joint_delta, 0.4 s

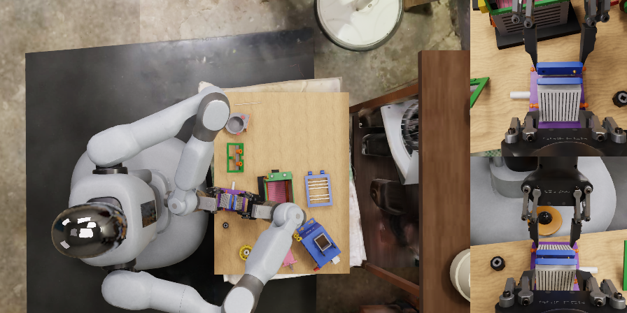R joints 32 72 -94 74 39 36 -76, 379 -31 82, -53 14 -83, 25 97 1, 54. L joints -27 -73 93 -128 -139 -21 -71, 324 -17 44, 44 -11 -89, -25 -97 -1, 54. Camera 343 132 1992, 2 1 -100, 99 -12 2

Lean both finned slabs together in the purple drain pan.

R512493495543450465544459 L500500500500501500500459
